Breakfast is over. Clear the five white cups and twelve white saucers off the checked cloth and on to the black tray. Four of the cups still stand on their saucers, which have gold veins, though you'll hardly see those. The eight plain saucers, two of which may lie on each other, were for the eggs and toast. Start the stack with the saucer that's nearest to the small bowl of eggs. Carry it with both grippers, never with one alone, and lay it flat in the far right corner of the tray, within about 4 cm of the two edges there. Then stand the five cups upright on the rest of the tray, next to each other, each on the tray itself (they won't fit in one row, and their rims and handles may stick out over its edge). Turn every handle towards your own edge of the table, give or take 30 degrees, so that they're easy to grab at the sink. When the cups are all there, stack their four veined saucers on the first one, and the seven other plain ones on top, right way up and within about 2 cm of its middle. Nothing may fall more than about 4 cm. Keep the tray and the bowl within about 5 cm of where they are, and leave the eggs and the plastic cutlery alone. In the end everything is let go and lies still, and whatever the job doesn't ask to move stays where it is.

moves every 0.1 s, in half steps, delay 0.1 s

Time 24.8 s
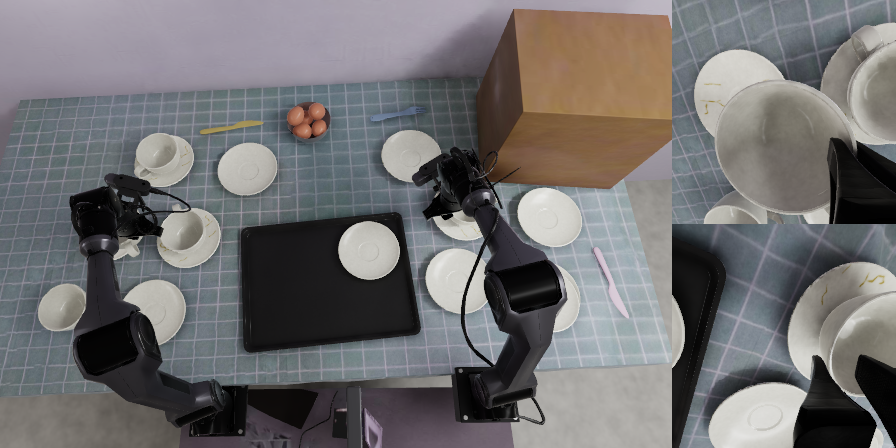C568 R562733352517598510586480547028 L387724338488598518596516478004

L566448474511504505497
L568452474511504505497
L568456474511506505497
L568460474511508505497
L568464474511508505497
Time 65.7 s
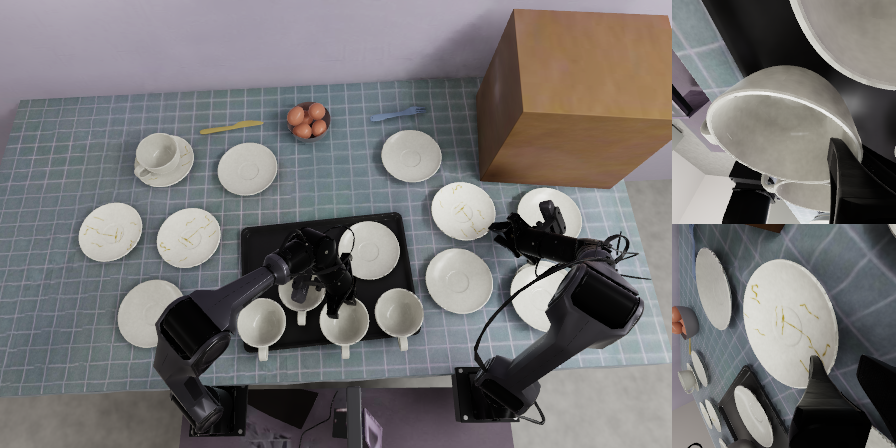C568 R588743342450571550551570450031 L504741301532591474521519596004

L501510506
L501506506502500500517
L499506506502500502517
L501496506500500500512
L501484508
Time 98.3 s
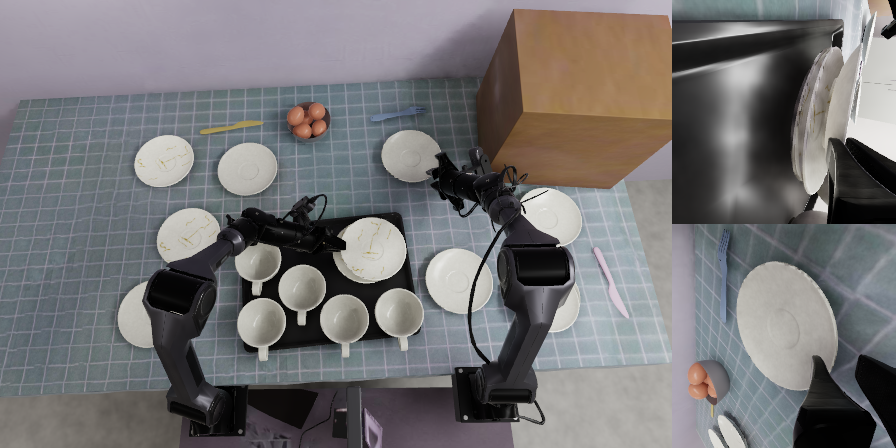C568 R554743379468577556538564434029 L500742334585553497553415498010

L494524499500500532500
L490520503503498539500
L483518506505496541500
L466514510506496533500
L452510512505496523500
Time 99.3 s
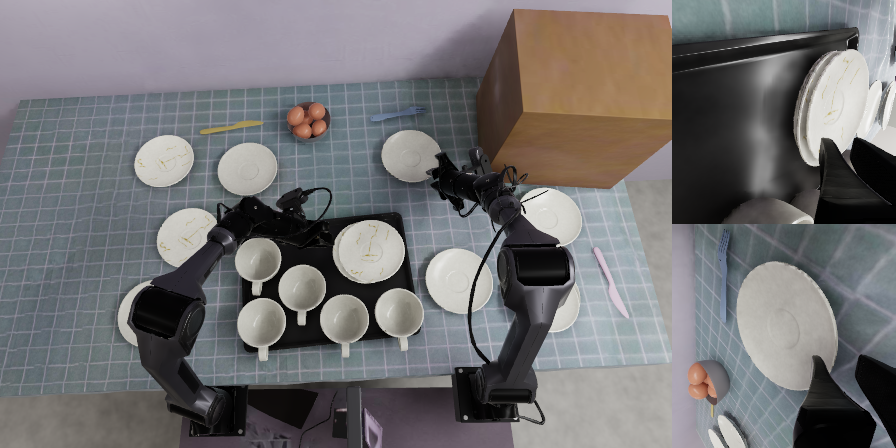C568 R554743379468577556538564434029 L491734335570571503571430497020

L416482528503470504509
L410502529499466504505
L409508531497464506500
L407514537495464505500
L408516539496462503500
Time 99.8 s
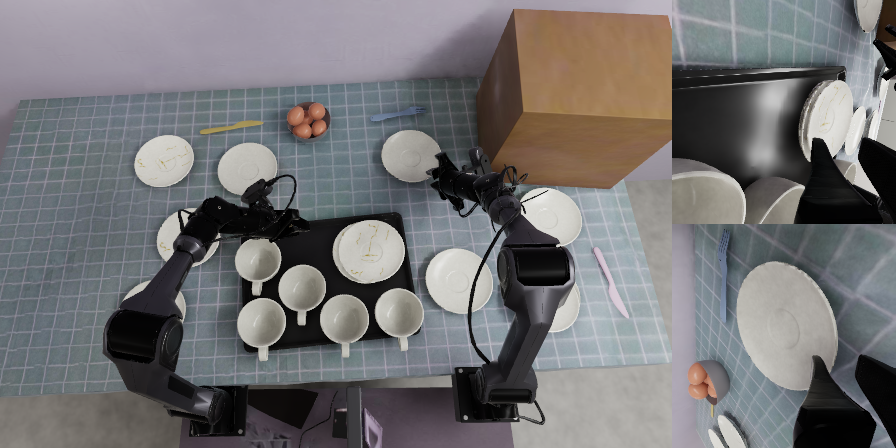C568 R554743379468577556538564434029 L476726340569570518570429508031

L406520538496462503500
L406522538496460503500
L404524538496460503500
L404526538496460503500
L404528538496462503500
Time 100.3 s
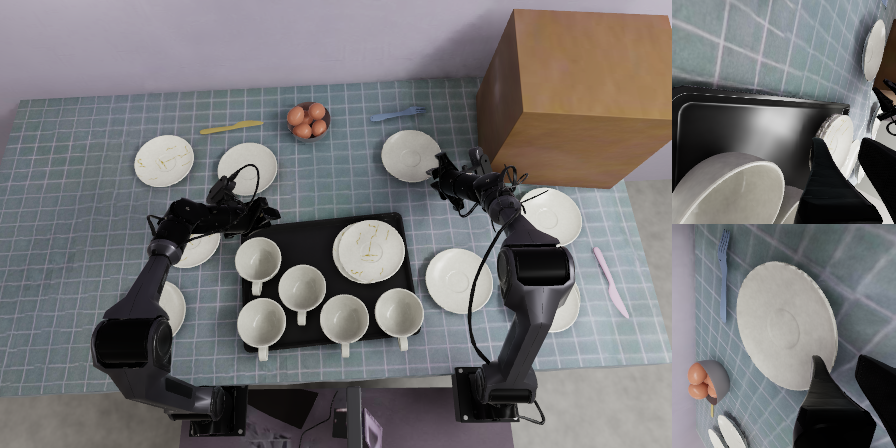C568 R554743379468577556538564434029 L459727347564570531566429526031

L404528538494462503500
L405530536494462503500
L402532538494462503500
L402534540494464503500
L402536540494464503500
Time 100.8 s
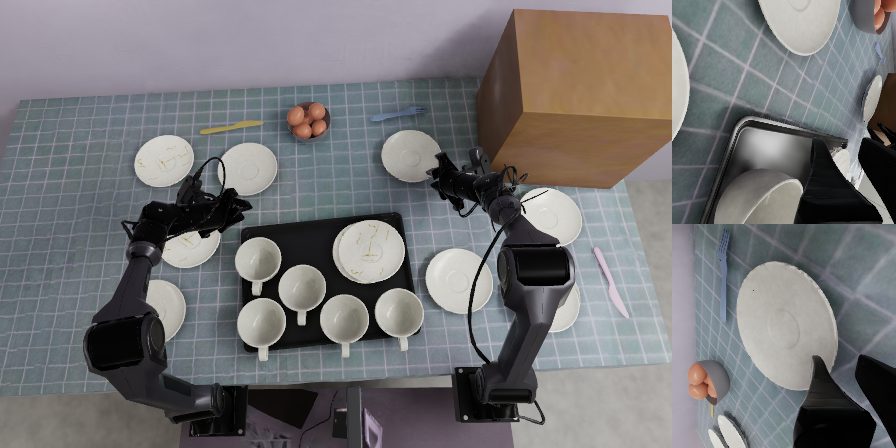C568 R554743379468577556538564434029 L442728353556571543558429541031

L400538540494464503500
L400538538496464503500
L400538538496466503500
L401540536496466501500
L401540536496466501500
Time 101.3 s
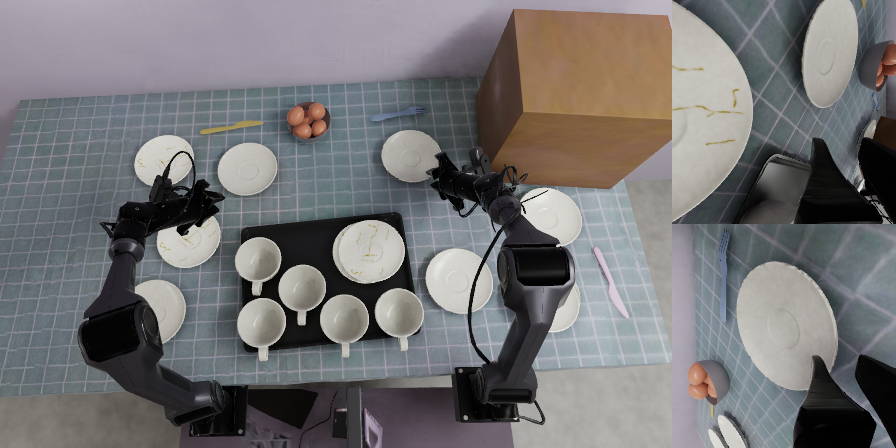C568 R554743379468577556538564434029 L426731359547571552548430553031

L399540534496466501500
L399540534496468503500
L399540534496468503500
L399542532496470501500
L399542530496470501500
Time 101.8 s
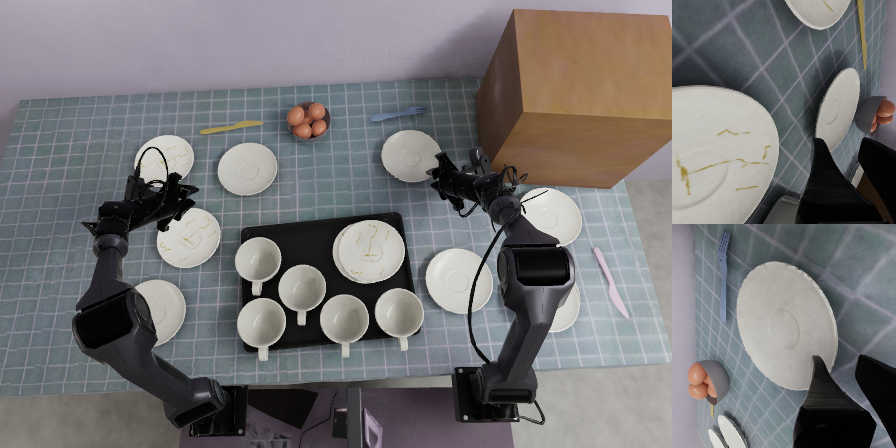C568 R554743379468577556538564434029 L409735366538571559537430561031

L397544529498470502500
L397544529498470504500
L402542528498472504500
L410540523498474504500
L423538516498478504500
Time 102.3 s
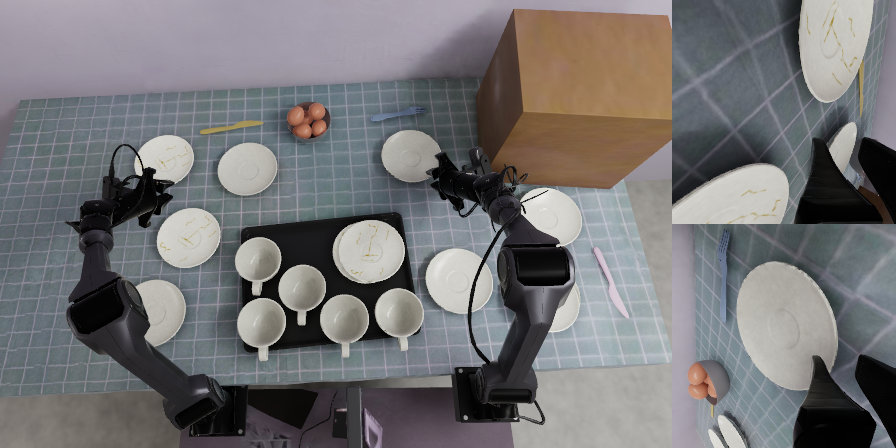C568 R554743379468577556538564434029 L392739372529570565527429565031

L434536514498480504500
L442534511498482502500
L446532509498484502500
L453530508498486504500
L457530505498486504500
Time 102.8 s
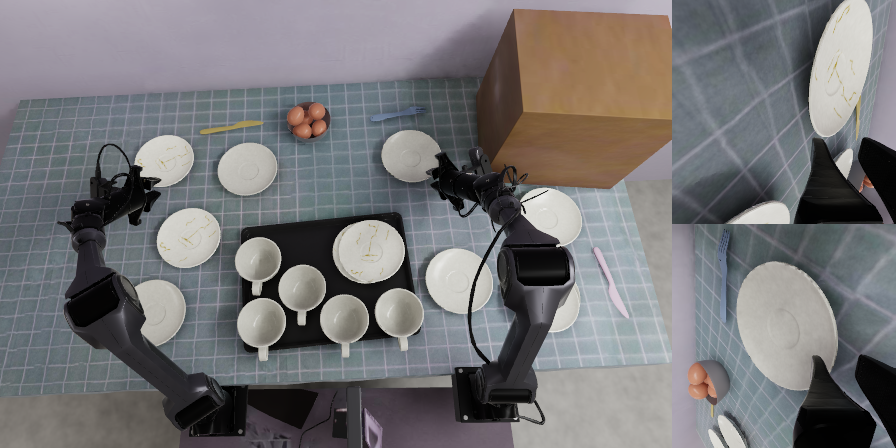C568 R554743379468577556538564434029 L384741375524570568521428566031

L461528503498488504500
L461530503496488503500
L459528503496488503500
L459530503496488503500
L464530499496490503500
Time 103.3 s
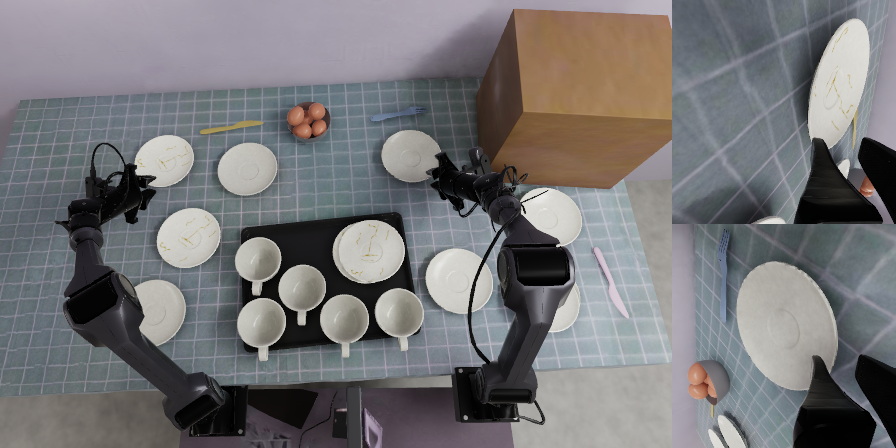C568 R554743379468577556538564434029 L381741377522569569519427566031

L470530496495492505500
L474528495495492505500
L476528495495492505500
L476528495496492503500
L478528495496494503500
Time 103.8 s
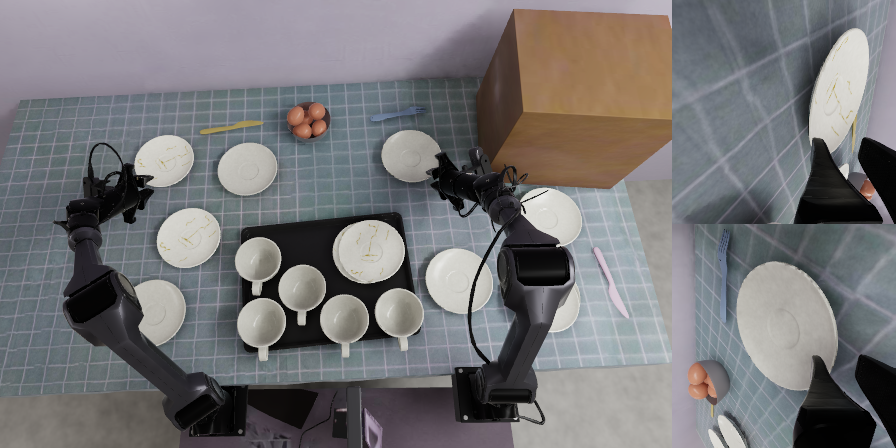C568 R554743379468577556538564434029 L379742377521569570518427566031

L483524494496494503500
L489518495
L494510497
L498506498
hold
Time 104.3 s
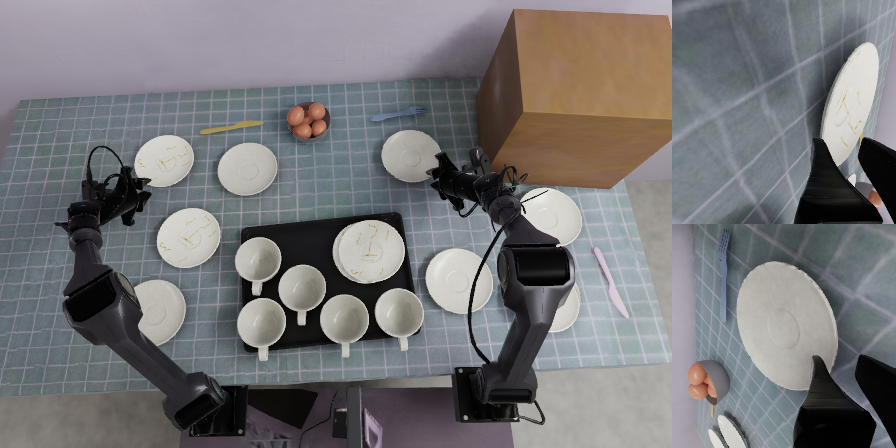C568 R554743379468577556538564434029 L376745377517570569517429568031

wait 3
L501504504
L503508508
L504516517
L507520525
L510518530
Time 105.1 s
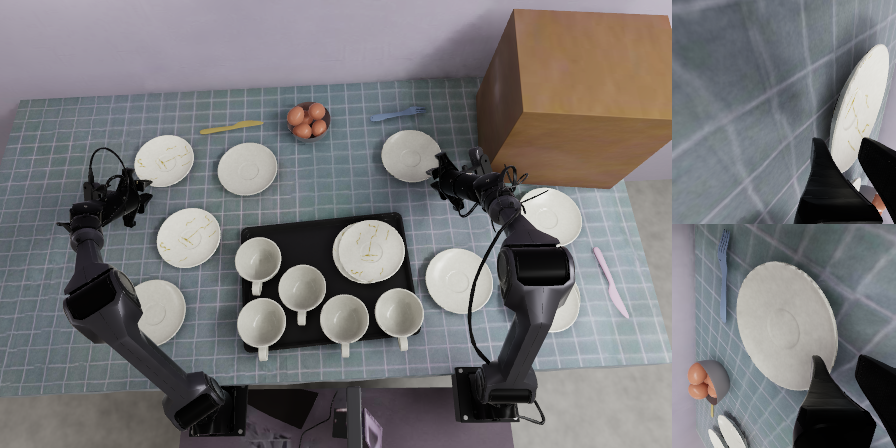C568 R554743379468577556538564434029 L376748377517571568517430569031

L512516530
L511510526
L508506519
L506502515504502501489
L507502511502502500489
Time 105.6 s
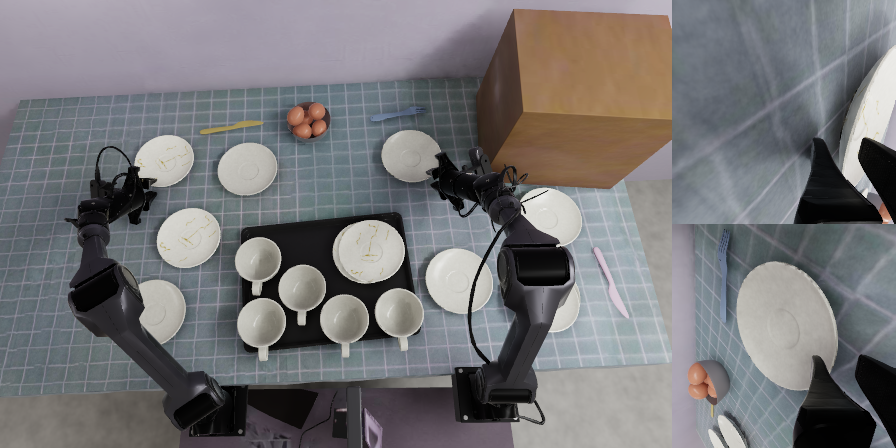C568 R554743379468577556538564434029 L377752380517571568517430569029

L507498509502502500494
L507494509
L509494509
L509496509
L507494507502502500479
L503494504502502500479
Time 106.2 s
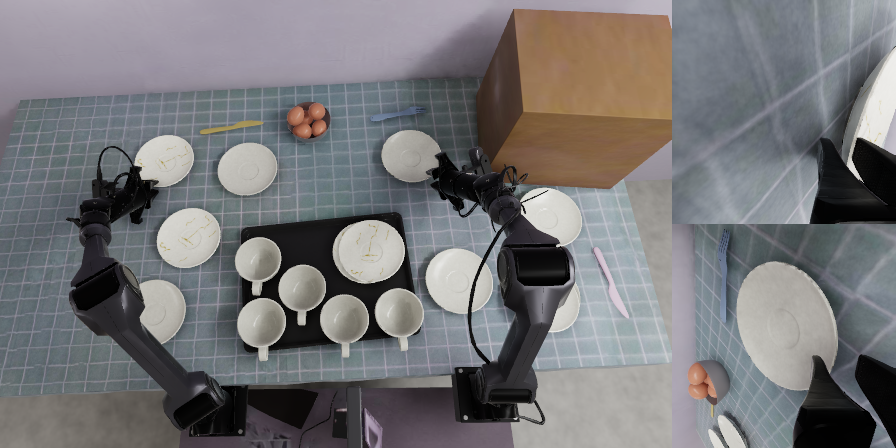C568 R554743379468577556538564434029 L378752381517571568517430569014

L500498502500502500493
L499510494498500498495
L499510494498500498495
L499510494498500498495
L499508494
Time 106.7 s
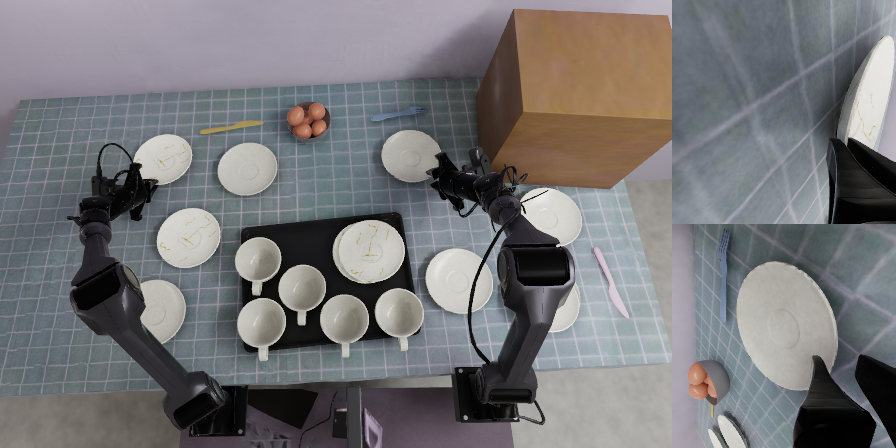C568 R554743379468577556538564434029 L378750382517570570518428567005

L501508494
L502508496
L502508496
L500496498
L502484500502500498495
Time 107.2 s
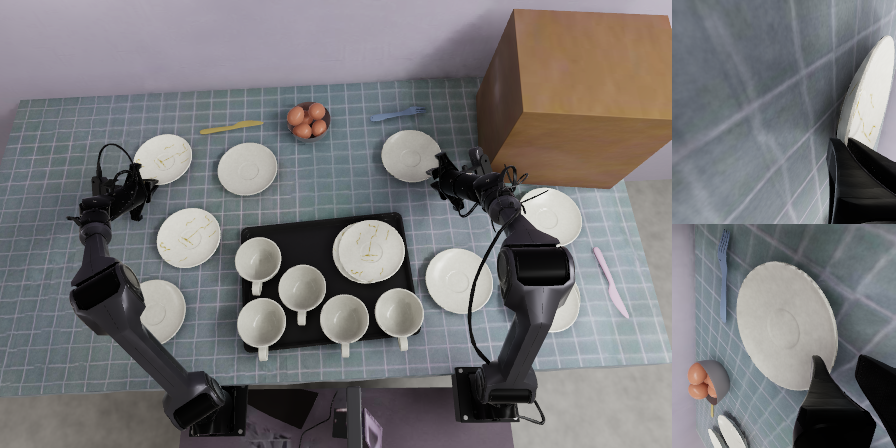C568 R554743379468577556538564434029 L378750382517569570518428567005

L502456502508500497495
L503430504517500496495
L524416499517506494496
L545406494519512496496
L566418486514518498500
L581426482512522500500
